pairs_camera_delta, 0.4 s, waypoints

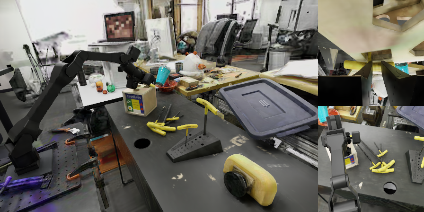R -69 -127 993, 52 42 74, -72 -25 65, 12. Camera 464, -8 -90 -43

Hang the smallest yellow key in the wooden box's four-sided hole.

position x=-8 y=-2 z=-9 grip=+11
